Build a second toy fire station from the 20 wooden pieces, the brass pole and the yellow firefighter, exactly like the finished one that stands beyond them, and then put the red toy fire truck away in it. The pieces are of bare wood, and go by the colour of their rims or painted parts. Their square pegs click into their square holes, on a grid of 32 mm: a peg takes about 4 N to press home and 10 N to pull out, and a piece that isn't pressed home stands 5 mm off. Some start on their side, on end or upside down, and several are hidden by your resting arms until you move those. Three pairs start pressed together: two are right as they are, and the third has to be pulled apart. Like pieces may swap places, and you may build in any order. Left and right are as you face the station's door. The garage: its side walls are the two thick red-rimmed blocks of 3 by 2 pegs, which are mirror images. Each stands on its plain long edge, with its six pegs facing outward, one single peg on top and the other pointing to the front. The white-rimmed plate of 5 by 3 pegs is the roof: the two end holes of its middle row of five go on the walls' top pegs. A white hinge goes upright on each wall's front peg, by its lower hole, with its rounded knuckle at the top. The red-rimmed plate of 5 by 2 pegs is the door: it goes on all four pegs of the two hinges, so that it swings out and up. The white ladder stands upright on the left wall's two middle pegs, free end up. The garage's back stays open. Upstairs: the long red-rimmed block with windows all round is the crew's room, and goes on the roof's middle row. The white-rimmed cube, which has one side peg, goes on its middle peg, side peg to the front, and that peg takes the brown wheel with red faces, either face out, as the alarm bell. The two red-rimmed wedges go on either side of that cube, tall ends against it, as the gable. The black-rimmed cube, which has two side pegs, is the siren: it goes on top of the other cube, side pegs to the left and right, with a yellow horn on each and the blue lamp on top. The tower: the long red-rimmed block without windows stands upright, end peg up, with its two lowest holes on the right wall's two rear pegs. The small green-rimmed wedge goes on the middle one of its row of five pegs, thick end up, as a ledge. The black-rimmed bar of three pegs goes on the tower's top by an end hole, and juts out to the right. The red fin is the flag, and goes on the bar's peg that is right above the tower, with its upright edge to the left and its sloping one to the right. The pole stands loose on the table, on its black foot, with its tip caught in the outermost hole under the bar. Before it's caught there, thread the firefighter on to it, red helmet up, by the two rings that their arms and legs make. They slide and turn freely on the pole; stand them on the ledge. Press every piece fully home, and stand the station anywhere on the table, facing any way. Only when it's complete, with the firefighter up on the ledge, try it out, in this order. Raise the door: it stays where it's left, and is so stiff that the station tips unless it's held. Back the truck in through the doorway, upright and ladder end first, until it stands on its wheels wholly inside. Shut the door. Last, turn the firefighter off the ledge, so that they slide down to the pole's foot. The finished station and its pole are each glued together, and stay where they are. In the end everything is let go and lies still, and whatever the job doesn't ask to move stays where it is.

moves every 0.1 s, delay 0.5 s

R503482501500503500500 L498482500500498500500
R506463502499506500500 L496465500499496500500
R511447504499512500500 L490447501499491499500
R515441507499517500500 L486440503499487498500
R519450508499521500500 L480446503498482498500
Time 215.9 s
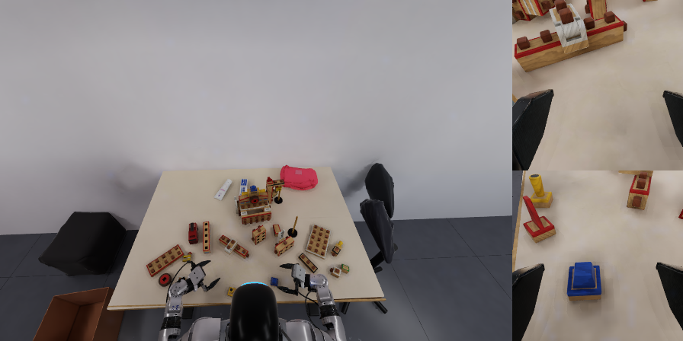C546 R529738320407531521522501598082e571718264 L459738327572533561561513422082e434719254

R521459508498523500500 L477455502496479498500
R523469509498524499500 L474467502496478498500
R524474509498523499500 L474474502496478498500
R524480508498523499500 L473481502496477498500
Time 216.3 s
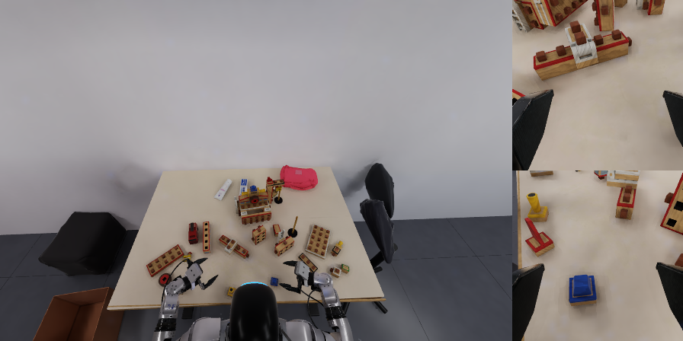C546 R532727321410533529531502595082e575713261 L456727327568534565566512426082e431714253

R525484508498523498500 L473485501495477499500
R525487507498524498500 L473489501495478499500
R525490507497524498500 L473492501495478499500
R525492506497524499500 L473494500495478499500
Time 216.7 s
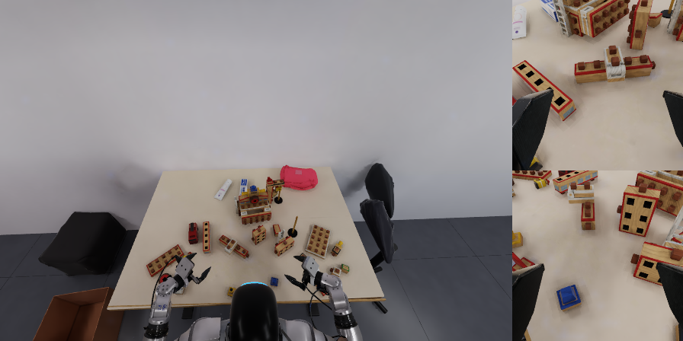C546 R539714324422536551556504583082e578707257 L448712327551535578582507443082e428709251

R525494506497523499500 L473496500495478498500
R525495506497523499500 L476499499495480498500
R525497506496523499500 L479500499496483499500e496488496
R516499503497515499500 L487501499497490499500e496486490
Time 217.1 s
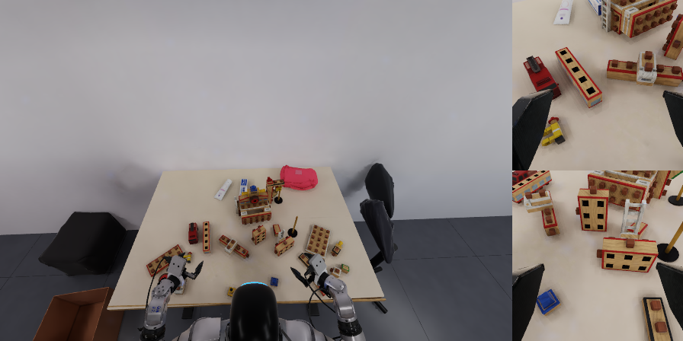C546 R547709326437538568574503567082e578705255 L441708328532538586593504463082e427708253

R515500502497513500500 L490499501498493499500
R515500503498514500500 L493496503500494498500
R516499504498514500500 L492498501499494499500
R510499503498510500500 L494500500499495499500
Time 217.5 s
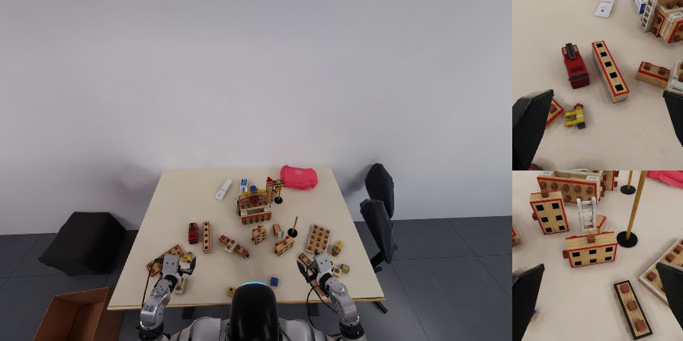C546 R556706329463542583592502540082e578705257 L431706328508543590600501491082e426708256

R509500502498508500500 L495500500500497500500
R509500502499508500500 L497499500
R509500502499507500500 L497500500e499494496
R509499502499507500500e502490496 L497500500e499494496
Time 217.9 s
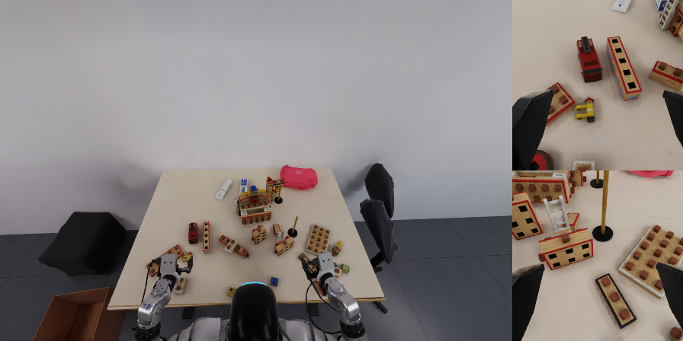C546 R561706331479544587597501523082e579704258 L428706328500545589600500499082e425705254

R509500502499508500500e503489496 L497499501
R508499503500508501500 L498497502
R505498503501505501500 L498498501
R503499501 L497499501
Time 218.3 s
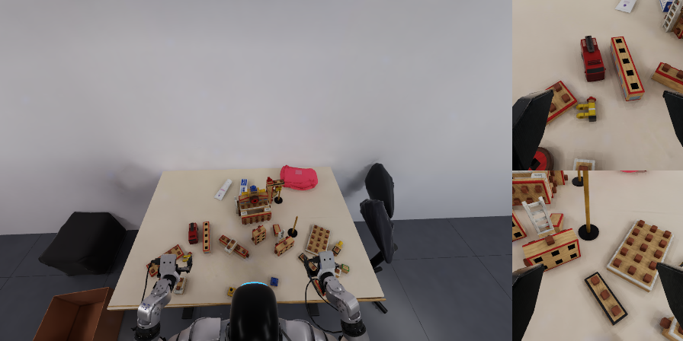C546 R564706331488546588599501513082e580702258 L428706328498545589600500502082e425704254

R502499501 L497499501
R502499500 L497499501
R502499500 L497499501
R502499500 L497499500
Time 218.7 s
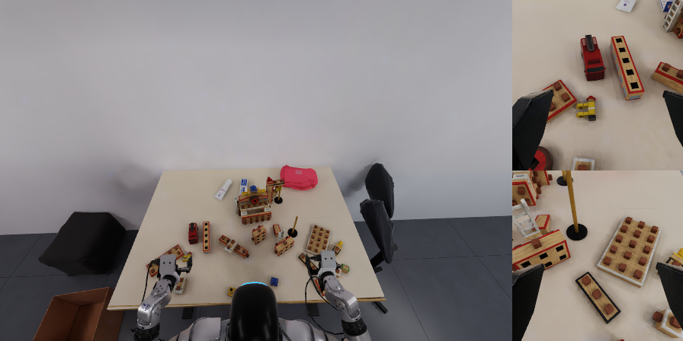C546 R566706332495547588600500506082e580700257 L428706328498545589600499502082e425703253

R502499501 L497498500
R502499500 L497498501
R502499500 L497498501
R502499500 L496498501
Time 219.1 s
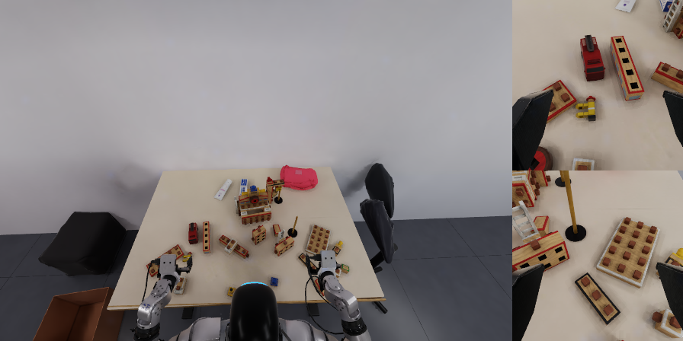C546 R566706332496547588600500505082e580700257 L428706328499545589600499502082e425703253

R502499501 L496499500
R503499501 L497499500
R503499501 L497499500
R491503503499495500500 L496499500
R479507505499488500500 L497499500
R469511508499486499500 L496499500
R466513509500487499500 L496499500
R463514509499488499500 L496499500
R475511506499492499500 L496499500
R475511506499492499500 L496499500
R472513507499492499500 L496499500
R464513509500490499500 L496499500
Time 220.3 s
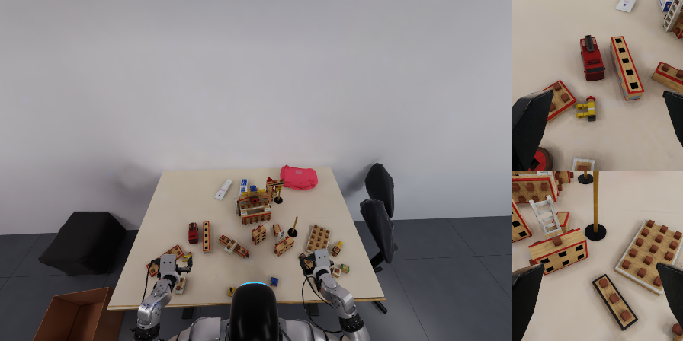C546 R558708334484547587598501518082e580700259 L428706328499545589600499502082e425703253

R475512506499493499500 L496499500
R475514505498493499500e499498516 L496499500
R472514507499492499500e496501521 L497499500
R465514509500490499500
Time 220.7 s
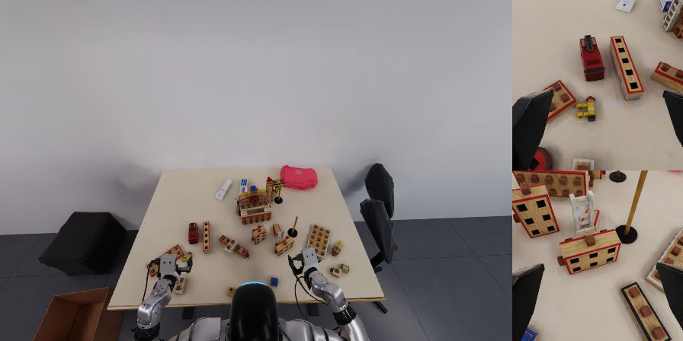C546 R546712336472548583595501531082e580700264 L428706328499545589600499502082e425703253

R477515505498494499500
R477515505498494498500
R473516507498493498500
R465515510500490498500
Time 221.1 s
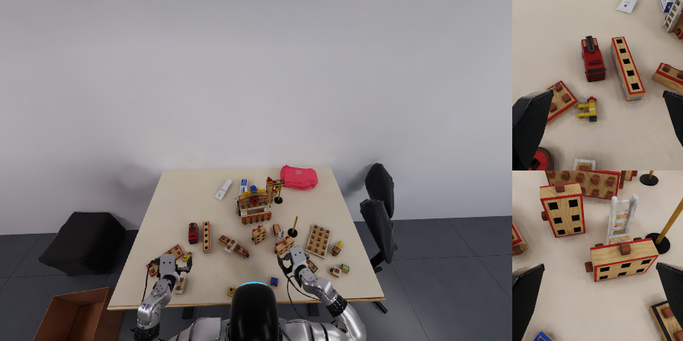C546 R535715338462548580591501542082e580700271 L427706328498545589600500502082e425703253

R478514507499494497500
R478514506499494497500
R473513507500492498500
R465513510500490498500
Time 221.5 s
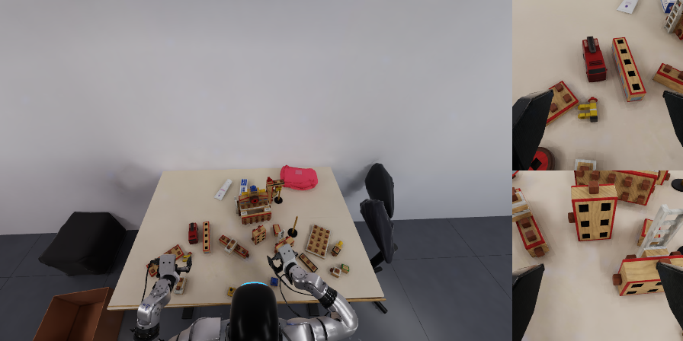C546 R524719339454548575585501552082e577703279 L427706328498545589600500503082e425703253

R477512508500493497500
R476512508500493497500
R472512509501492498500
R463512511501489499500
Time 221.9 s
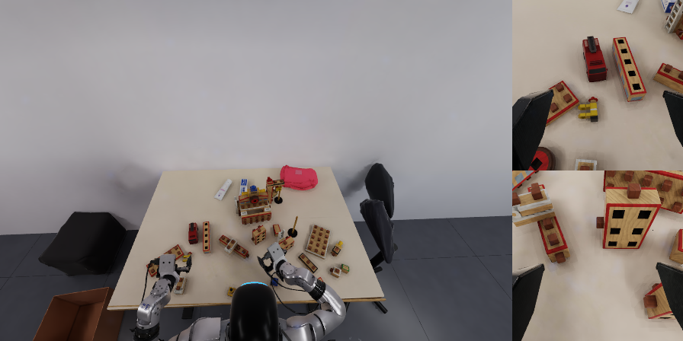C546 R513723341446549569579501561082e571708287 L427706328498545589600500503082e425703253

R477509510501493498500
R478509511501493498500
R475509510501493499500
R473508511502492500500
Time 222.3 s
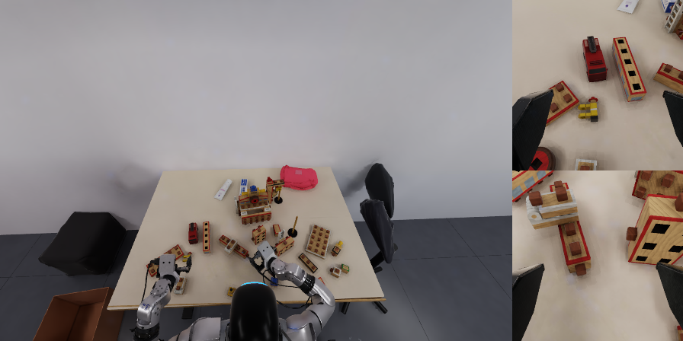C546 R502727343439550562572501570082e565711293 L427706328498545589600500503082e425703253

R479507510502494499500
R486503509502496499500
R487502507502496500500
R489501508502497500500
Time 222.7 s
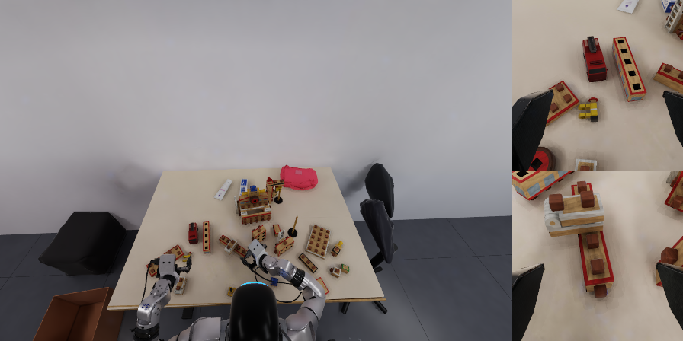C546 R492731345433551554564501577082e558712299 L427706328498545589600500503082e425703253

R489500508502497500500
R491499507502497500500
R492499506502498500500
R492498506502498500500
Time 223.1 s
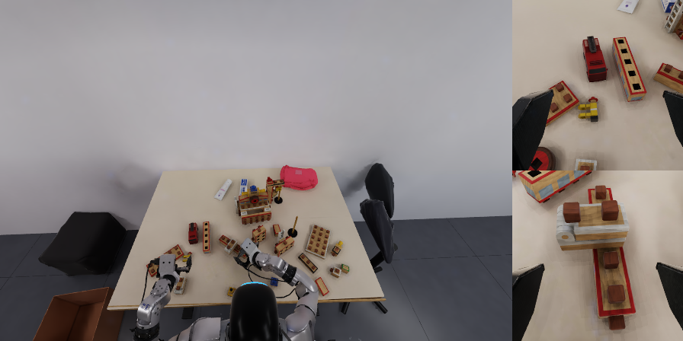C546 R484735347430552549558501582082e552712302 L427706328498545589600500503082e425703253

R491498506502497500500
R493497506502498501500
R495496505
R497495504
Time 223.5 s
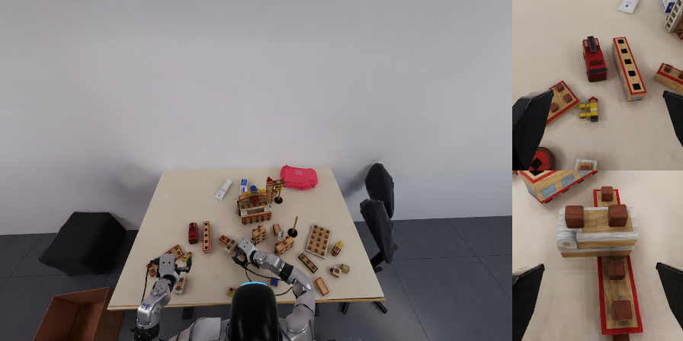C546 R481737349428552546555501584082e549712303 L427706328498545589600500503082e425703253

R497494503
R497494503
R497494502
R497494502
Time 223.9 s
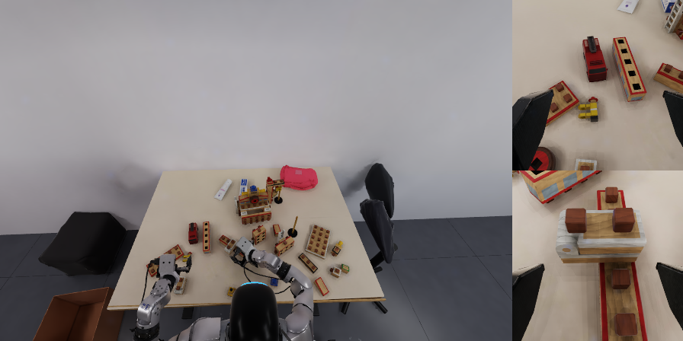C546 R479738349427552544553501585082e547711304 L427706328498545589600500503082e425703253

R497494502
R497494502
R497494502
R497494502
R498495502
R499497501
hold
R500498501
